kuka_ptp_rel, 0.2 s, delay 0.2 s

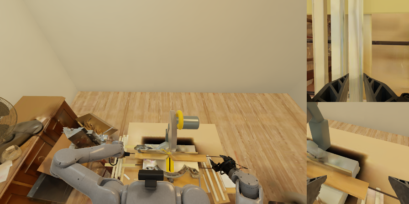R joints 14 57 -8 -127 53 33 49, 249 -419 299, 76 25 -60, 33 -94 2, 78. L joints -38 -29 69 -126 -146 21 49, 304 268 104, 14 9 -99, 2 -100 -9, 17. Camera -80 -26 1239, 66 4 -75, 3 -100 -2

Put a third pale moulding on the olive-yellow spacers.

L: PTP_REL {A1 0.85, A2 -0.40, A3 -0.17, A4 0.23, A5 0.24, A6 -0.60, A7 -0.31}
L: GRIP(0.0)
